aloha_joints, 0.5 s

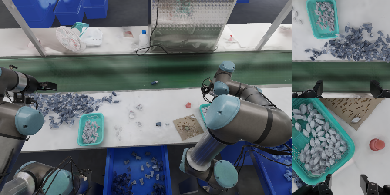R joints 64 -82 116 -125 -90 9, 494 -476 106, 0 0 -100, 57 82 0, 57. L joints 72 -125 111 -104 -82 -15, 381 440 428, 48 -1 -88, 2 100 -1, 87. Camera -93 -2 1047, 54 -4 -84, -5 -100 1
[1.260, -2.187, 1.940, -1.808, -1.440, -0.262, 1.00, 1.122, -1.427, 2.026, -2.173, -1.571, 0.156, 0.65]

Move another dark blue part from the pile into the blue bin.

[1.260, -2.187, 1.940, -1.808, -1.440, -0.262, 1.00, 0.838, -1.376, 1.939, -2.132, -1.570, 0.316, 0.64]
